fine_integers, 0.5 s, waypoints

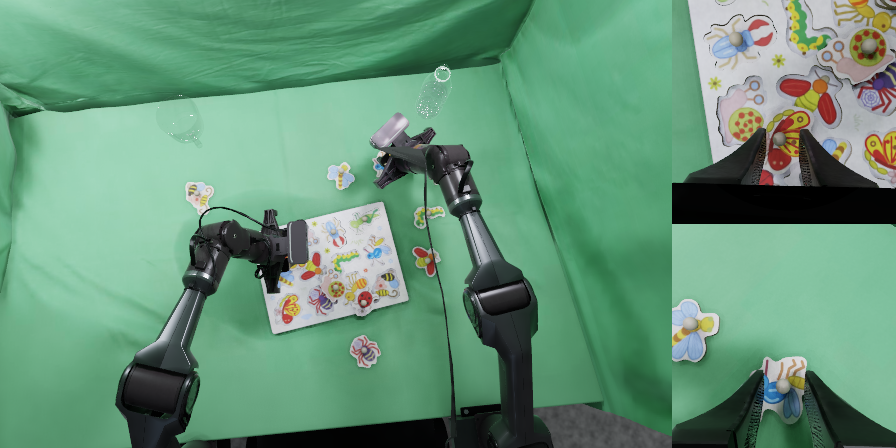R 582 -152 38, 38 33 -86, 65 -76 0, 26. L 388 75 40, -2 -41 -91, -100 4 0, 28. Camera 251 -7 1037, 19 -2 -98, -10 -100 0
58239,-15166,3758,-26918,-9935,-7271,2638,38750,7545,4034,19484,-20179,4131,2779

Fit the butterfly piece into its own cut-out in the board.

58243,-15127,3782,-26859,-9934,-7438,2764,38931,7327,2234,19399,-20231,4314,2800
